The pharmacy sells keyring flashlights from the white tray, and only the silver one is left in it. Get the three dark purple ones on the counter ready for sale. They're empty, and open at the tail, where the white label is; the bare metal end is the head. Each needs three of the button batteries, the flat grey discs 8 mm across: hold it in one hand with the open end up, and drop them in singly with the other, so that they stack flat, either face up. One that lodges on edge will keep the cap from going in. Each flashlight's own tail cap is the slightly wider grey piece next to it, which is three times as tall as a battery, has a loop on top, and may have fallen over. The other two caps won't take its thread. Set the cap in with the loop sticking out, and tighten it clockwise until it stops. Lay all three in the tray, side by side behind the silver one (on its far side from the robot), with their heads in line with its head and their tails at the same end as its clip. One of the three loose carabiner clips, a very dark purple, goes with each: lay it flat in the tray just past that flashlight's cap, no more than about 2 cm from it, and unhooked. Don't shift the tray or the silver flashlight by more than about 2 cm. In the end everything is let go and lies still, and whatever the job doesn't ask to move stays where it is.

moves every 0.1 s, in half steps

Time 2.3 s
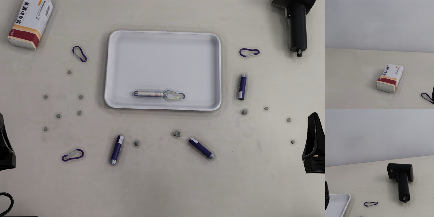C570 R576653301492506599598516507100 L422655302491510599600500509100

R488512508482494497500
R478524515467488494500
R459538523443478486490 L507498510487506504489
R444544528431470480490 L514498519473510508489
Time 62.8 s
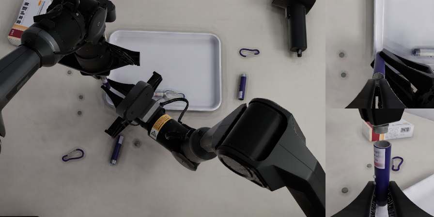C570 R473699334424519562562494578011 L472683332502600505600498498003

L503508503496410493498
L505506503498446494498
L503504503499470496498
L503506503499488498498
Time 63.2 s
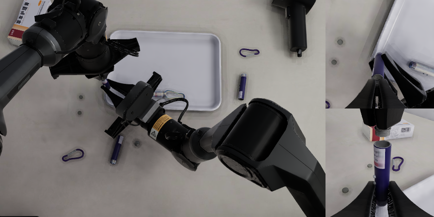C570 R473699334424519562562494578011 L472683332501600505594497534003

L503510503499494498498
L503512503
L503512503
L503514501
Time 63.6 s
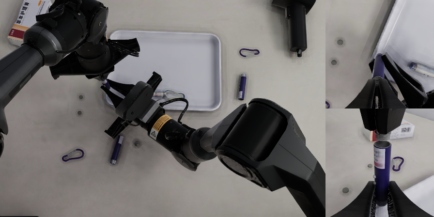C570 R473699334424519562562494578011 L472684332501600504594498534003

L503516501
L503518501
L503518501
L503516501
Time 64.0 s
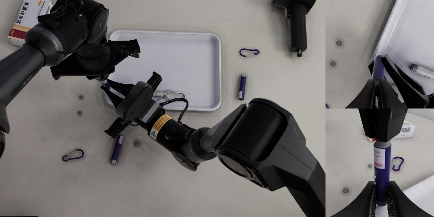C570 R473699334424519562562494578011 L472686332501600504594498534003

L502512499
L502510499
L502508499
L502508499
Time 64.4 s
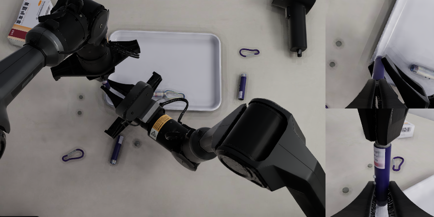C570 R473699334424519562562494578011 L472686332501600504594498534003

L502508499
L503506501
L503504501
hold
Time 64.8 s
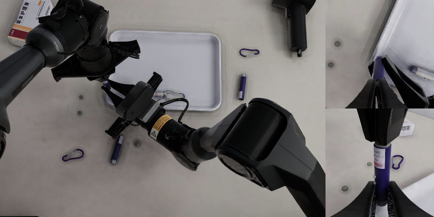C570 R473700334424520562562494578011 L473687332501600504593497536003

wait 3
L500502500500514500507
L500502500501526502500
L500502500501544502500
L500502500501552504500
